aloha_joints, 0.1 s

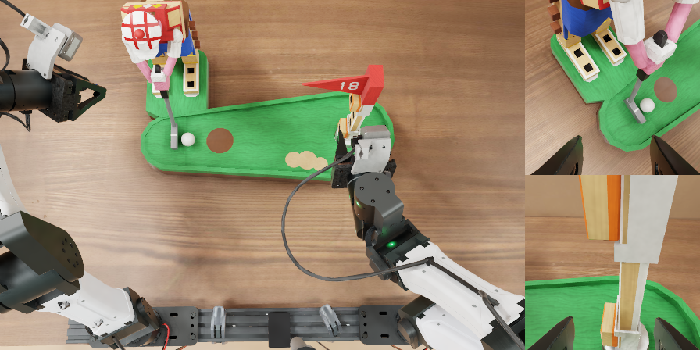R joints 31 71 16 36 27 9, 328 -141 146, 96 5 -29, 5 -100 -1, 49. L joints 24 104 102 -77 40 50, 382 309 239, 41 -52 -75, -54 -80 26, 43. Camera 32 22 907, 28 1 -96, -1 -100 -1
[0.424, 1.811, 1.775, -1.339, 0.697, 0.874, 0.43, 0.543, 1.242, 0.287, 0.627, 0.471, 0.150, 0.49]

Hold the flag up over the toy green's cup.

[0.425, 1.819, 1.794, -1.343, 0.711, 0.867, 0.43, 0.530, 1.235, 0.294, 0.638, 0.506, 0.144, 0.50]
